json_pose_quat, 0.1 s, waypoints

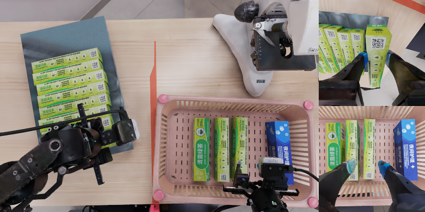R 209 -252 117, 56 -6 -83, -8 -100 3, 46. L 282 116 181, 1 -4 -100, -96 -28 0, 27. Camera 292 -18 714, 13 -1 -99, -3 -100 0
{"right": {"position": [0.209, -0.252, 0.117], "rotation": [0.023, 0.955, -0.033, 0.294], "gripper": 0.046}, "left": {"position": [0.282, 0.116, 0.181], "rotation": [0.013, 0.799, -0.602, 0.015], "gripper": 0.027}}

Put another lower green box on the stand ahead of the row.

{"right": {"position": [0.208, -0.254, 0.110], "rotation": [0.022, 0.955, -0.035, 0.293], "gripper": 0.045}, "left": {"position": [0.276, 0.128, 0.166], "rotation": [-0.006, 0.788, -0.616, -0.004], "gripper": 0.000}}
